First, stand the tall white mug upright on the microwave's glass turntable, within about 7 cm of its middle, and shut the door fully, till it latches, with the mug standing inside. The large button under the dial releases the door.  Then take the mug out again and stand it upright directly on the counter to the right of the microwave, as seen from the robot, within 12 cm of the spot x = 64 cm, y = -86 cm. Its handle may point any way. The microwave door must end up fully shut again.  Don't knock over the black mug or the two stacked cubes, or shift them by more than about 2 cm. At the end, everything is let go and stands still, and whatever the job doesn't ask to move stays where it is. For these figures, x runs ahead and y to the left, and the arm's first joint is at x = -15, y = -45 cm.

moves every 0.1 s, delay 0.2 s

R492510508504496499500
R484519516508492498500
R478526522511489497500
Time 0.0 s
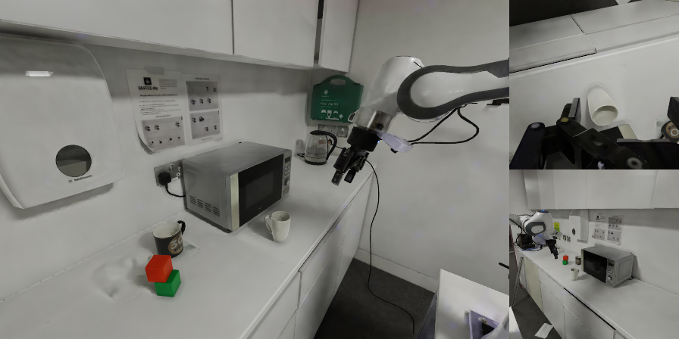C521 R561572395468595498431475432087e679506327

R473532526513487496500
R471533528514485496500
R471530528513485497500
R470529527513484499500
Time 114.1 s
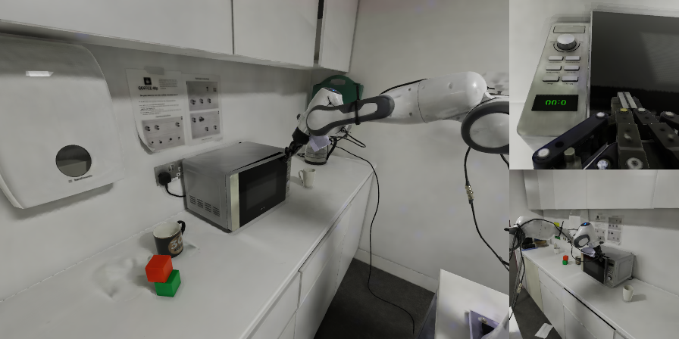C521 R533582484460587529439499421001e635522373

R474501522503501503498
R473501523503501503498
R473501523503500503498
R473501523503500503498
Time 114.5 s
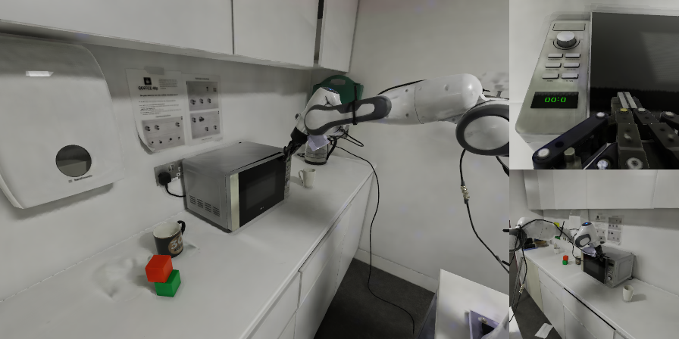C521 R531582485460587529439498421001e633524374

R473501522503500503498
R474501522503500503498
R475501521503500502498
R475501521503501503498
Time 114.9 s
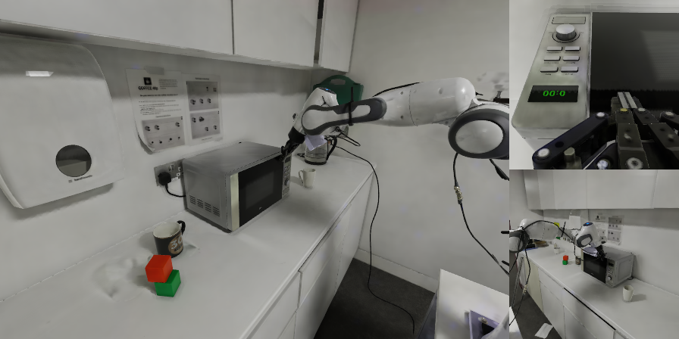C521 R529583487460587530439499421001e632526376

R473501523503501503498
R500500500500500500498
hold
hold
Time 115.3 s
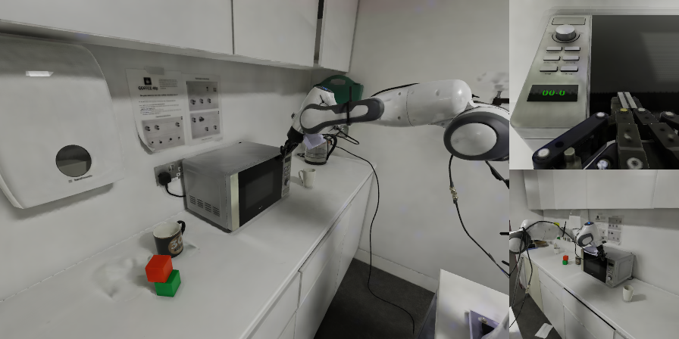C521 R529583487461588528439498421001e631527377

hold
R510496492
R522492484
R525491482
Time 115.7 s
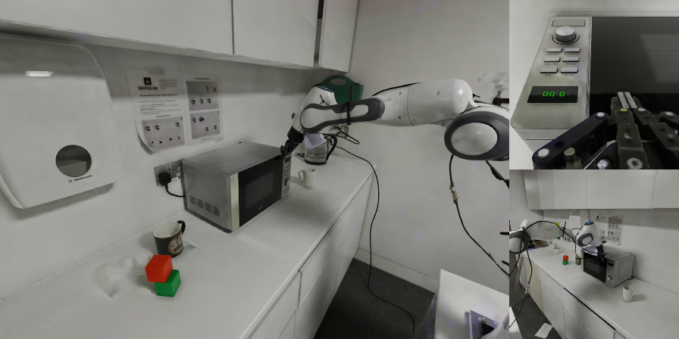C521 R530583487461588528439498421001e632526376

R533478475500499500537
R537468472500499500538
R540456469501499500540
R542450467500498500540
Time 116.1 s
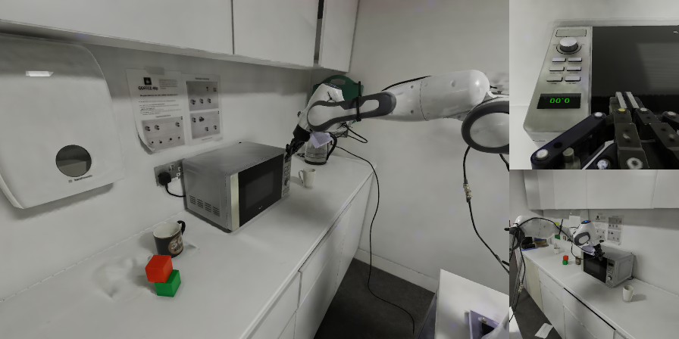C521 R537577481461588528438498422013e638520370

R532464474500498499540
R521481483500498499540
R511497492500498498540
R504506498500498498537
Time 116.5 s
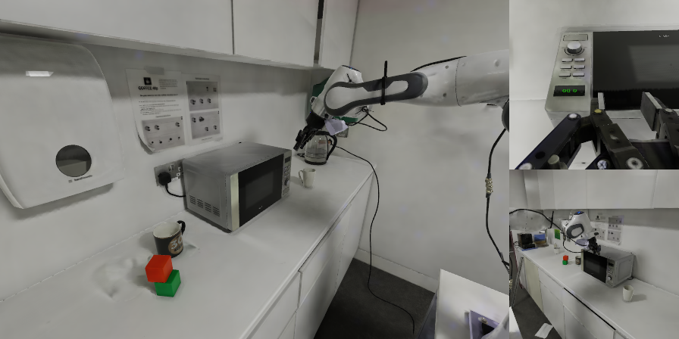C521 R546563474460587529437498422050e645513362

R501507501500498498528
R499504503500498499519
R498501503500498499510
R498500504
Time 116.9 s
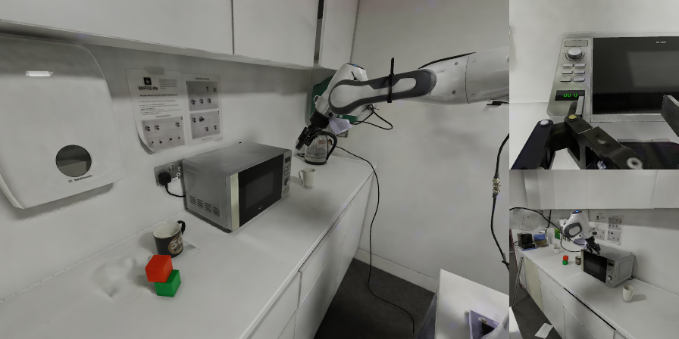C521 R548565472461588529438498422086e647512360

R498499504
R498499504
R498498503
R497498503
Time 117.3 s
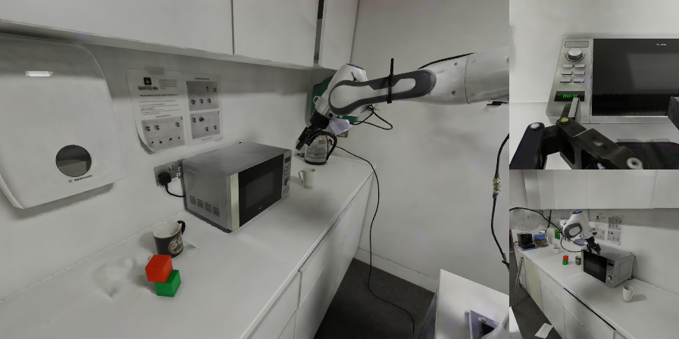C521 R548565473462588528439499421087e647512361

R497499502
R498499501
hold
hold
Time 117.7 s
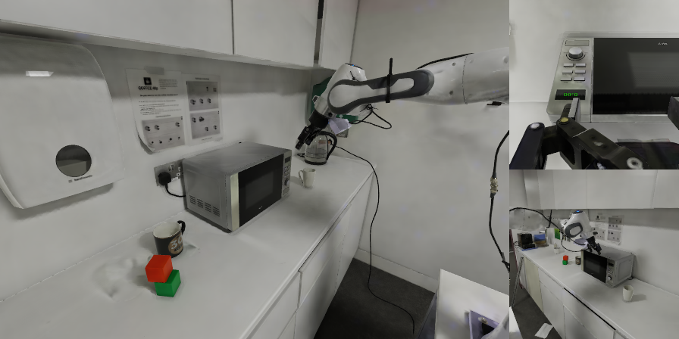C521 R547565473462588528439499421087e647512361

hold
hold
hold
hold
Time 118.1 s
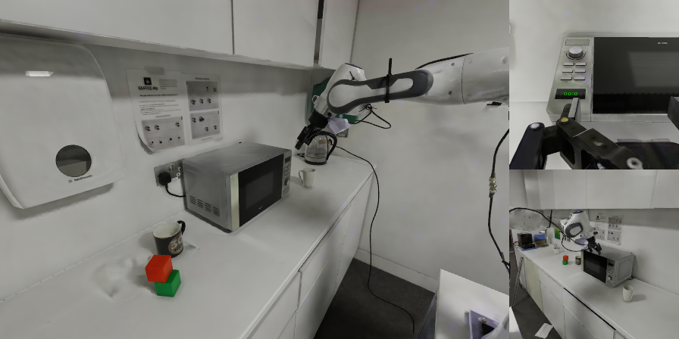C521 R547565474462588528439499421087e646512362

hold
hold
hold
hold
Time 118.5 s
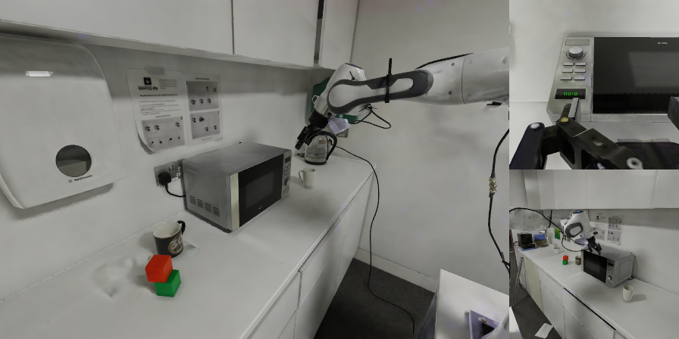C521 R547565474462588528439499421087e646512362

hold
hold
hold
hold
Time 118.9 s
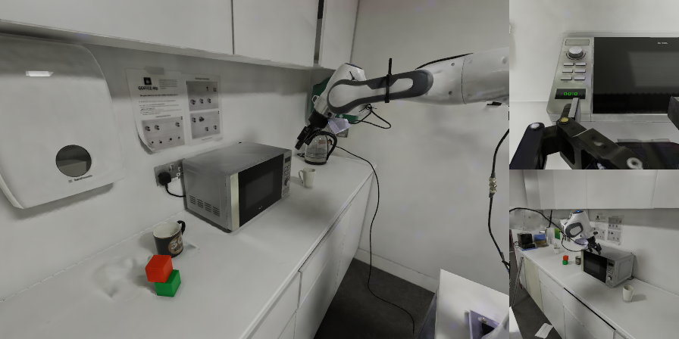C521 R547565474462588528439499421087e646512362

done
